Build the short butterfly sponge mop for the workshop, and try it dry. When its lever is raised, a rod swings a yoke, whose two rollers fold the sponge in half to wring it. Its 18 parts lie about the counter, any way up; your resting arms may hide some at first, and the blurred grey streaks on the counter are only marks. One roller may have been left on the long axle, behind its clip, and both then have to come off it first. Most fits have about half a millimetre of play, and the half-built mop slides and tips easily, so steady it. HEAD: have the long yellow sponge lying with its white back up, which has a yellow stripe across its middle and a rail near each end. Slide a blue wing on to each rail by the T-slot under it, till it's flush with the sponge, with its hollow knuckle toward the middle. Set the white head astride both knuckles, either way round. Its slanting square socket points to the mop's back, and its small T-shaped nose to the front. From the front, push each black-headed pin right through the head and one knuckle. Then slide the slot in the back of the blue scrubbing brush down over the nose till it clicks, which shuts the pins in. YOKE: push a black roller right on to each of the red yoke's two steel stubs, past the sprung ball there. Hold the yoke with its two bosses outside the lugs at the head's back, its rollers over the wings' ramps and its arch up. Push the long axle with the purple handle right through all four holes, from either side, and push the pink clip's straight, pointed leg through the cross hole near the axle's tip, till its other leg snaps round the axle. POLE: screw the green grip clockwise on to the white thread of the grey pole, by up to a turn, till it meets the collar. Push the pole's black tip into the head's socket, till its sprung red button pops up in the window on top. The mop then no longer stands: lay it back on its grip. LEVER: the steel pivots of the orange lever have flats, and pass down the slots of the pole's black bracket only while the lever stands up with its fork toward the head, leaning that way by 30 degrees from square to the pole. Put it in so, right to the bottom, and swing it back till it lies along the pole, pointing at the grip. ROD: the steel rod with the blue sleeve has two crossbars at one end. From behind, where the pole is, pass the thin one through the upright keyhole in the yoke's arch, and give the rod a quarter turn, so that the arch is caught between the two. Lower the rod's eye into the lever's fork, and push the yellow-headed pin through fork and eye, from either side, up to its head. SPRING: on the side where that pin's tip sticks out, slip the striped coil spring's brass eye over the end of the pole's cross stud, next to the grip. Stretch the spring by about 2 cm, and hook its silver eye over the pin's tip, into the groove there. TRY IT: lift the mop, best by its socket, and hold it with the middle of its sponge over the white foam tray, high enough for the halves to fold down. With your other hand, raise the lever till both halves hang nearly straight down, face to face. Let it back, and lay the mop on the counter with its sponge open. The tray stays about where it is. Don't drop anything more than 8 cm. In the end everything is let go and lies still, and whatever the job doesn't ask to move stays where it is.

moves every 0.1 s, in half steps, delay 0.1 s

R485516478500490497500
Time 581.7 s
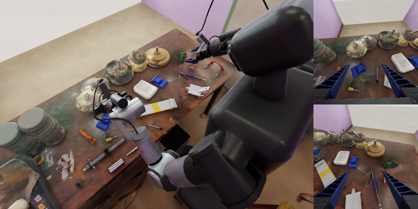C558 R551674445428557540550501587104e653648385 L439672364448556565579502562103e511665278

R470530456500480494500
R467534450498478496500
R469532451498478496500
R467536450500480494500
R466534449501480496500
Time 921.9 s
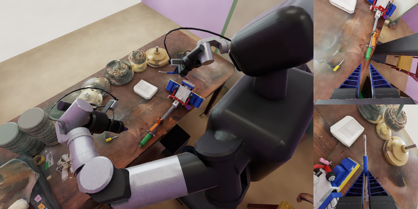C558 R530703436446581525495468594012e627623414 L466686329547583529586464463026e472612261

R455490452520482508490 L525502529513508515500
R463494452513484507490 L523502525510508512500
R466496452513484507490 L531500532513510515500
R460492449520480508490 L537500543519510521500
R470498447513484507490 L536498534515510514500e504508484
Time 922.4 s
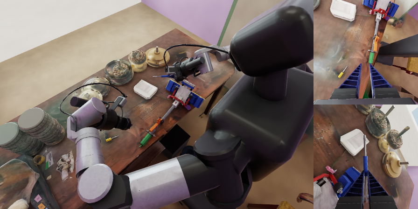C558 R520701425437572529484452586011e624629412 L472687337538585536587480455026e472612257

R476500453514486505490 L536500534513510515500e503514491
R473498447520482508490 L543500548518512519500
R474500446514484508490 L545498542516512515500
R483504451513486507490 L544502541513510515500
R483502448516482507490 L547506547513512518500
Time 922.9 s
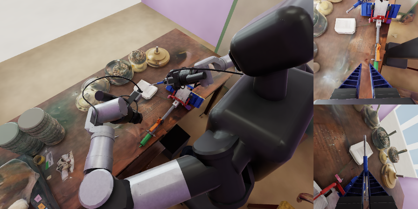C558 R512700413428563530476438575012e621637408 L481687348528585545584501446026e473613255

R485504445514484505490 L550502546515512517500
R488502448516484507490e505536474 L544504547515510517500
R491504445517482508490e509536473 L547508549515512517500
R494506448513484507490 L548506548515512514500
R498506446514484505490 L544510550515512517500
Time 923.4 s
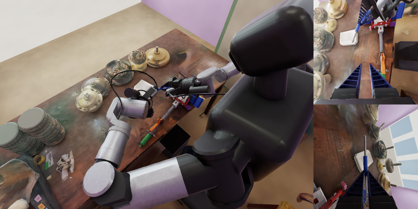C558 R509700400420554528471425560011e622645403 L492688362518582555577522440026e473618260

R500504448516484507490 L541514550515512517500
R503508450514484505490 L541512544513510515500
R503504470509490503490 L523508525507506510500
R502504489 L520512519506506505500
L514514524506504508500
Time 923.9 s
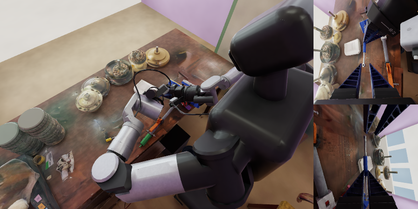C558 R509701391415547524468418547012e624649399 L500690373513577563568539438026e475625267

L516516521504504507500
L512512517504504507500
L509512511
L509510508503502503500
L506508508
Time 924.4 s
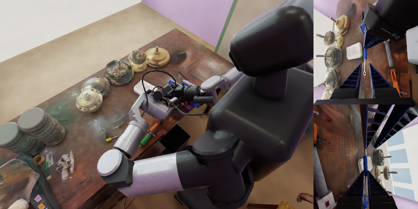C558 R509701390415547524468418547012e624649399 L503692378510574566564546438026e476630270

L507510507503502503500
L505508510
L504510507500502503500
L502506504
hold
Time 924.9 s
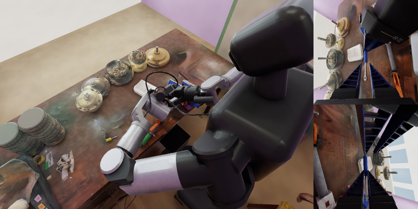C558 R509701390415547524468418547012e624649399 L505693380510573568562549438026e477632272

hold
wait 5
L503512511
L505520521500500503500
L505522521
L500514511
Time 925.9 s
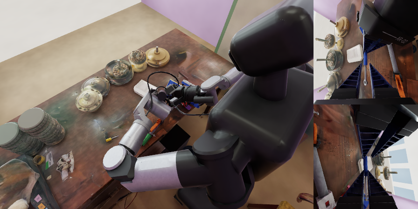C558 R509701390415547524468418547012e624649399 L505696383509573568561550438026e479634274

L499510510
L500510511
L503512511
L502510510
L500508508
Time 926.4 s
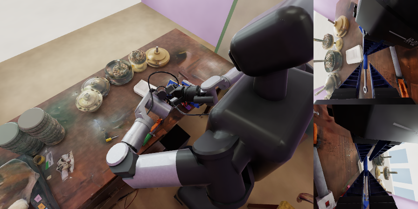C558 R509701390415547524468418547012e624649399 L506699386509573567561550438026e480636277

L500508508
L502510507
L502506504500502500474
L500502503500500500474
L500498500500500500487
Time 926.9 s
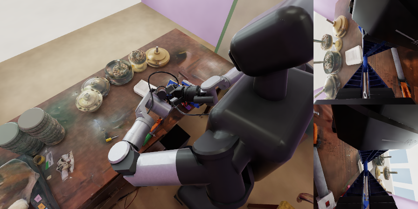C558 R509701390415547524468418547012e624649399 L506701387509573567560550438012e481637279

L500498500500500500488
L500498500500500500488
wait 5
R500500500500500500514
R500500500500500500512
R500500500500500500508
hold
hold
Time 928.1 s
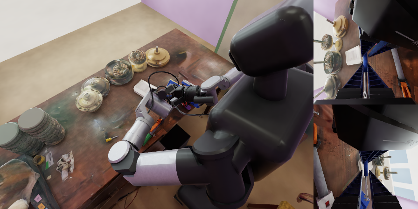C558 R509701390415547524468418547022e624649399 L506701387509573567560550438012e481637279

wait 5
R525486494
R552472486
R542478487
R527486489
R524488495
R517494497 L485500475504500504490
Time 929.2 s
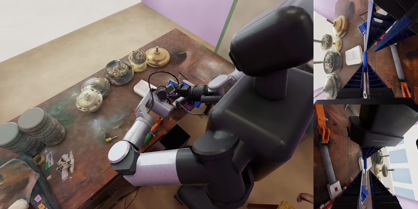C558 R517696388415547524468418547022e630646400 L506701387509573567560550438012e481637278

R506500500 L471500449509502508490
L473504444509502508490
L478498444510502510490
L480492437512502511490
L481492433513502512490
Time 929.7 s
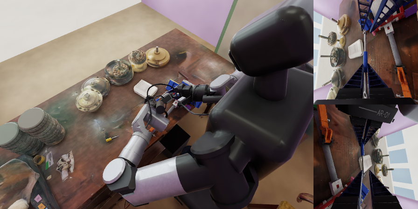C558 R518696387415547524468418547022e631646400 L499700375504568573555560441012e480637263

L493494461507502507490
L507496457510502510490e518502446
L512490446520502519490
L517502447513502512490
R497490506496506502500 L538518480513502509490
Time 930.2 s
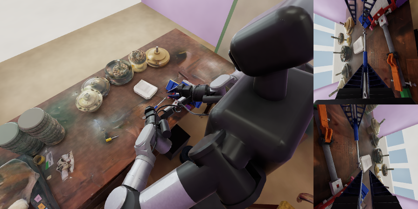C558 R518696387415547524468418547022e631646400 L498698362497558581545573449012e486638245

R495482511492512500500 L551526504518502516490
R492480509492512500500 L555534500512502511490
R488474510490514502500 L544536511509500508490
R489470512486518500500 L545540525509500508490
R488466513484520502500 L550546528507502507490
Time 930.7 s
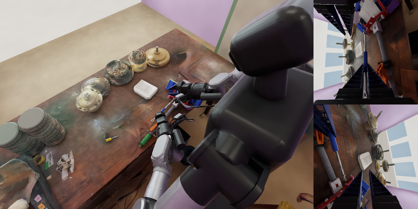C558 R518693391419550530473422557022e629647400 L509704364492547588535584458012e501652239

R490476507490510502500 L529532513
R492476509487516502500 L510514501
R496472516480526501500
R495468511477530501500
R499472513477530501500
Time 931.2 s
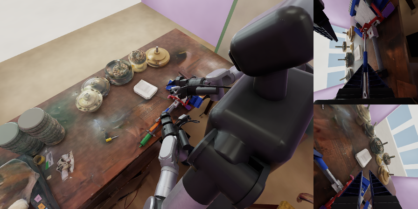C558 R517687394426556537485432572022e623649399 L514709366492545589533586460012e509658241

R503478506477530501500e467526474
R509484505477530501500e468528470
R514496497476530502500
R518500498477532501500
R522508494476530499500
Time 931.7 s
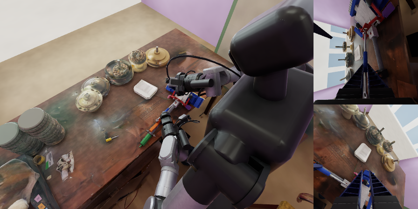C558 R520684396438564544508449586022e615655393 L515709366492545589533586460012e509658241

R524510492476530499500
R531520488477530498500
R533524485477530498500
R538532483476532499500
R540536480476532499500
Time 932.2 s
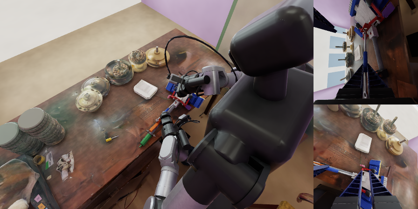C558 R528689393451575545533468589022e611661384 L515709366492545589533586460012e509658241

R543540477477528498500
R539538479480526498500
R532532481483522498500e513532408
R526528484487516499500
R521522489492512500500
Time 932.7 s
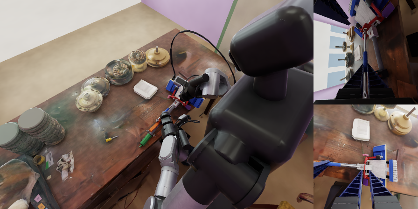C558 R538698388462582542552482584022e615669364 L515709366492545589533586460012e509658241

R517518488492510500500e513500501
R514514491493508499500e509498508
R510510495496504499500
R507508496497504500500
R508508494497506500500
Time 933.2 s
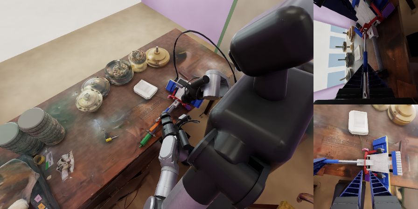C558 R541702386465585540558486580022e618670363 L515709366492545589533586460012e509658241

R507508496497506500500
R507510493494504500500e507498510
R504508496e506496514
hold
hold
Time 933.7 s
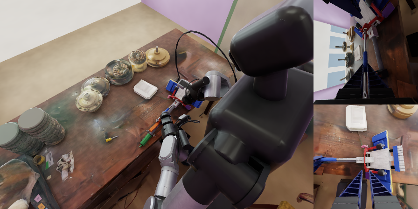C558 R544704385467586538561489578022e620669364 L515709366492545589533586460012e509658241

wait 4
R493514504
R489526506
R490528507500502500500
R496518504
R499516504
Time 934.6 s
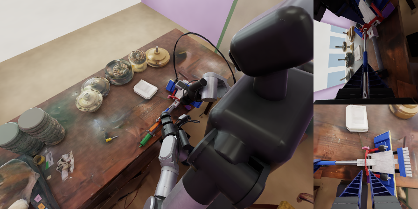C558 R541708386466586538561489578022e620669364 L515709366492545589533586460012e509658241

R497516506e503496517
R499516507e502494521
R496510507
R496510504
R497506503
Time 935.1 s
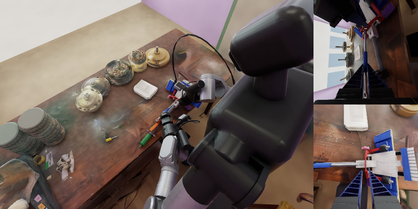C558 R540712388466586538561489578022e621669367 L515709366492545589533586460012e509658241

R497508503
R496510504
R499506504500500500478e500496511
R501502501500500500478e500496511
R500498500500500500492
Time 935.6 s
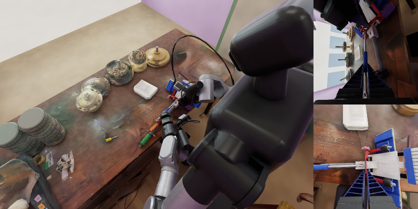C558 R540714388466586538561489578006e621668368 L515709366492545589533586460012e509659241

hold
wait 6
L501502501
L503504503499498499490
L504504504
L506502505500498497490
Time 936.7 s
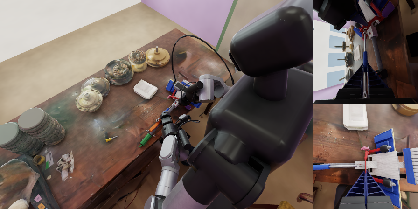C558 R540713388466586538561489578003e621668368 L515710366491545589533585460012e510659242

L504502507
L504502507
L506502508
L507500510
L507500510
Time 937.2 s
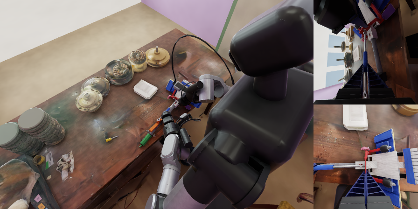C558 R540713388467586538562489578003e621668368 L516711368491546589535585460012e511660243

L509500511
L500500500
L500500500500500500490
hold
hold
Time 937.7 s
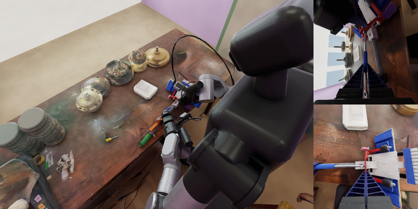C558 R540713388467586538562489578003e621668368 L516711369490546588534585460012e511661244

hold
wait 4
L501498501
L503498503
L504498504
L506498505
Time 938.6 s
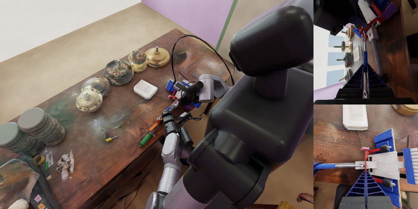C558 R540713388466586538561489578003e621668368 L516711369490546588534585460012e511661245

L504498504
L502498504
hold
hold
hold
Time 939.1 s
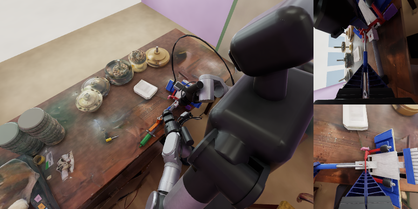C558 R540713388466586538561489578003e621668368 L517711370490546588534585460012e510661246

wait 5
L501502499490498488490
L501502499479496475490
L501496501478498474490
L501494501478498474490
L501494501478496474490
L501496501479496472490
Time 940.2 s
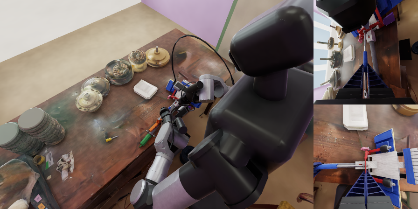C558 R540713388466586538561489578003e621668368 L518712369500563578554565447012e498656254

L500496500478496471490
L496496502476496472490
L496498502478494474490
L496498502478494474490
L496498502476496472490e465458541
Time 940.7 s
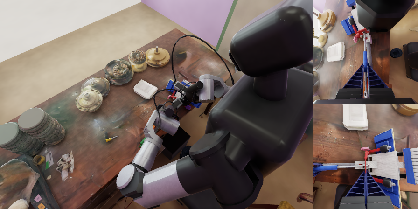C558 R540713388467586538561489578003e621668368 L519712369516576562571535439012e488648264

L494498503478496474490e469460542
L493498502478496474490
L494498500478494474490
L496498502476494472490
L494500503476494472490
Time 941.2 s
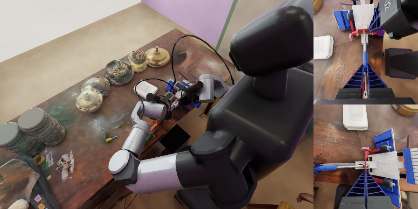C558 R540713388466586538561489578003e621668368 L519712368536581546578501438012e482640274

L494500503476494472490
L496500502476494472490
L494500500476494472490
L494500500476494472490
L496500502476494472490
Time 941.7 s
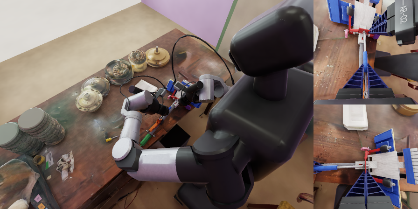C558 R540713388466586538561489578003e621668368 L520711368556577530576466444012e484640285

L496500502476494472490
L494500500485494483490
L493502502496496496490
hold
hold
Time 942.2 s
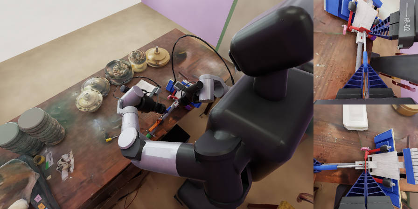C558 R540713388466586538561489578003e621668368 L520711368567571522571448452012e487640293

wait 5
L497504500503502497490
L497508500504502496490
L500510500505500494490
L501512499507498493490
L501514499508498491490
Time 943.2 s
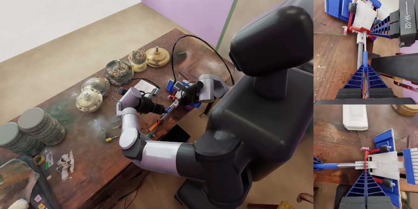C558 R540713388466586538561489578003e621668368 L519713368569568525569449449012e488641294

L501514499511500491490
L503508500505498494490
L500500500500500500490
L500500500500500500490
hold
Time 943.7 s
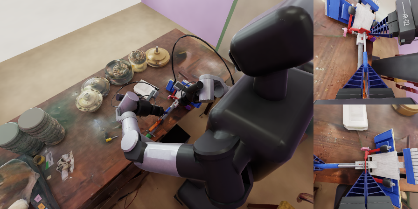C558 R540713388466586538561489578003e621668368 L519714368572563528567448446012e489644293

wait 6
R500500500500500500514 L500500500500500500514
R500500500500500500512 L500500500500500500512
R500500500500500500508 L501500499500500500509
hold
hold
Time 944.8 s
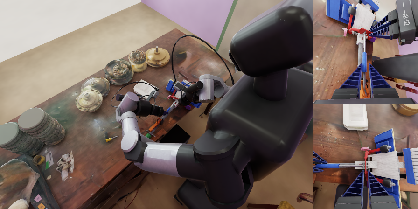C558 R540713388466586538561489578014e621668368 L519714368572563529567448446022e489644293

hold
hold
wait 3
R510476490 L487480496
R521450478 L474460490
R512462484 L476462494
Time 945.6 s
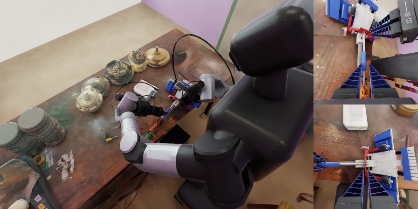C558 R541710387467586538562489578014e621668368 L518712367572564528567448447023e488643292

R501488496 L487474499
L493482499
L492484500
L494486500
L494486500
